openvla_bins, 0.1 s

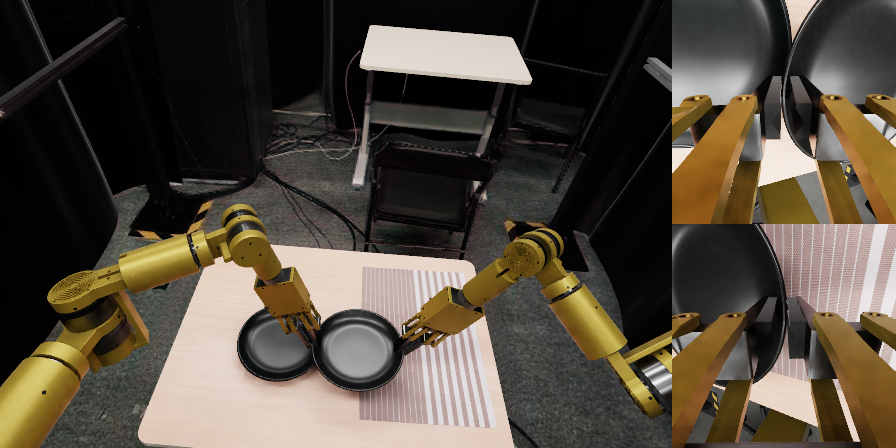R 152 280 959, -43 60 67, 90 35 27, 8. L -53 267 965, 30 72 62, 95 -21 -22, 7. Camera 942, 4 -74 -68

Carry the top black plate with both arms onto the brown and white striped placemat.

132 128 128 128 127 128 0 132 129 127 128 128 127 0
